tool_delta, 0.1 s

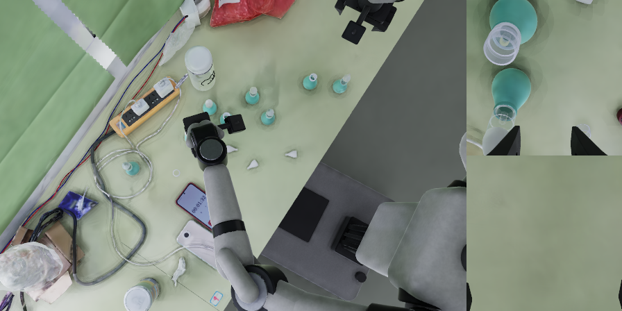R 321 971 470, 0 100 0, -88 0 47, 89. L -85 1045 166, -8 100 -2, 31 1 -95, 30. Camera 1157, 0 99 12, 100 0 0

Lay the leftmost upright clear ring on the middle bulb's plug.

R500500500 L448531515500487507502
